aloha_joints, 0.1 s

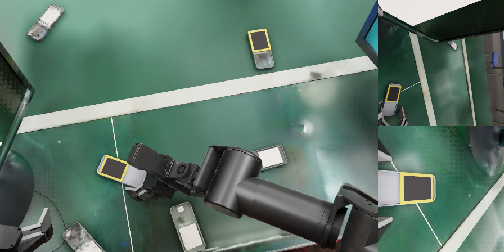R joints -34 -7 67 -67 -29 32 6, 446 132 22, 37 60 -71, 86 -52 0, 72. L joints 22 9 25 -151 -12 69 -50, 363 332 272, 79 -22 -57, -28 -96 -1, 107. Camera 134 69 1131, 34 -7 -94, -19 -98 0
[0.387, 0.165, 0.438, -2.641, -0.211, 1.209, -0.876, 1.00, -0.588, -0.123, 1.163, -1.172, -0.506, 0.555, 0.097, 0.68]

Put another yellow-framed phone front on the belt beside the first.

[0.387, 0.165, 0.438, -2.641, -0.211, 1.209, -0.876, 1.00, -0.601, -0.123, 1.193, -1.148, -0.532, 0.528, 0.097, 0.32]
